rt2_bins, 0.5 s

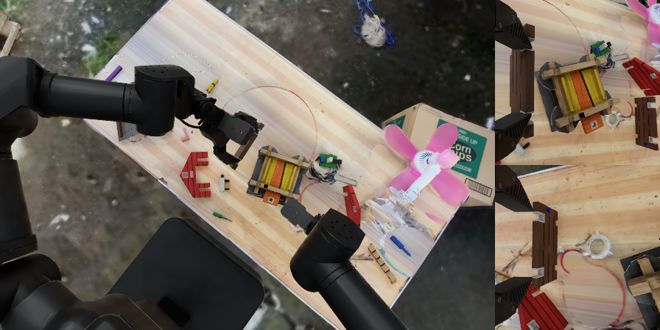R 426 -232 113, -1 -27 -96, 100 -4 0, 91. L 499 119 165, 20 -40 -89, -98 -8 -18, 87. Camera 342 -12 985, 14 11 -98, 62 -78 0

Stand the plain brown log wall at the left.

0 128 128 128 128 128 128 40 120 89 152 74 147 160 145
